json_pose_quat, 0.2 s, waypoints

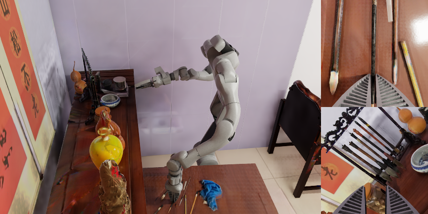R 502 -148 487, 97 3 -25, -18 -62 -77, 37. L 320 463 15, 0 0 -100, -87 49 1, 6. Camera 517 1572 1486, -8 -82 -56, -99 10 0
{"right": {"position": [0.502, -0.148, 0.487], "rotation": [0.279, -0.716, 0.336, -0.545], "gripper": 0.037}, "left": {"position": [0.320, 0.463, 0.015], "rotation": [0.001, 0.507, -0.862, -0.003], "gripper": 0.006}}

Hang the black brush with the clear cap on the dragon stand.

{"right": {"position": [0.502, -0.148, 0.486], "rotation": [0.278, -0.716, 0.336, -0.545]}, "left": {"position": [0.321, 0.462, 0.027], "gripper": 0.000}}
